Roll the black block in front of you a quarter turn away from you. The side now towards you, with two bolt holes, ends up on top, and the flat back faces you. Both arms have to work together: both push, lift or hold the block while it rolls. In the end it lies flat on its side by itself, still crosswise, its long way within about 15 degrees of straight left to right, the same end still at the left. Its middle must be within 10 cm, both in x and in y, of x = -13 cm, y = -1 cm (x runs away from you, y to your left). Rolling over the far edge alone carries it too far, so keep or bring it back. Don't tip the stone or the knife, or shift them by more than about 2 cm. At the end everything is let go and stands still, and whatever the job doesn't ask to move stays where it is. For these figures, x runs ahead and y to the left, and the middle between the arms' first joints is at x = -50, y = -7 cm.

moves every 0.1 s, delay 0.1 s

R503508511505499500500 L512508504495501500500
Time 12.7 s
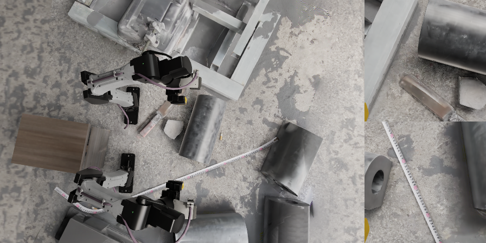C584 R500717193550586495491499400094 L506719301547588494493497400094

R505517521511499499500 L524516508490501500500
R507520528514498498500 L530520510488501501500
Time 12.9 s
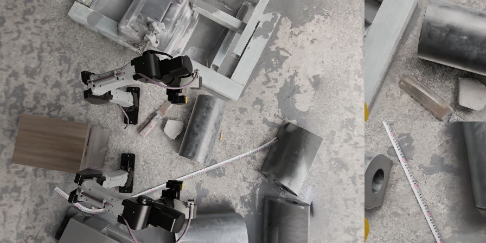C584 R501721194548588498492502400094 L509720303548588492494494400094

R506518533517498496500 L530525507485503501500
R506517535519498495500 L530524506483504499500
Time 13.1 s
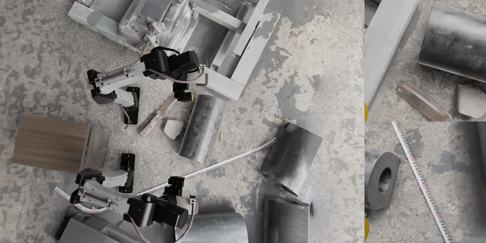C584 R503726198548587504492509401094 L515725305546588487494488401094

R505514531518498495500 L524519504484504499500
R505517531520497496500 L524521502482505499500
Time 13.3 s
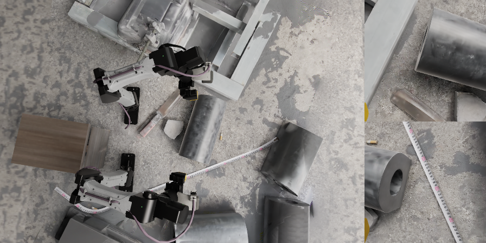C584 R504730202550586512493518402094 L519729307545587479495480402094

R506520532522497495500 L526523502481505498500
R503513527518497496500 L519517500484504498500
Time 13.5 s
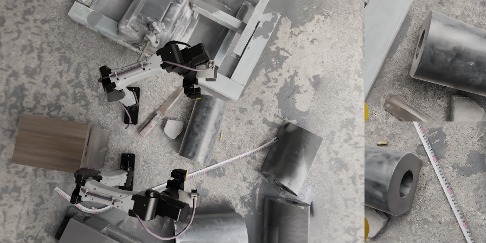C584 R505734206551584520494527404094 L523733308545585472493472404094

R501514527520496497500 L517520499483504498500
R504515527522496495500 L519519499481504497500
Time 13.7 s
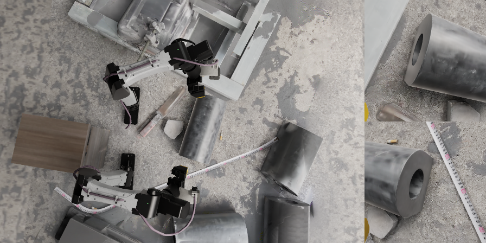C584 R506738209551581527495535406094 L526737308543583465493465407094

R504522527525496495500 L520524501478504498500
R503523526527496496500 L518528499476505499500
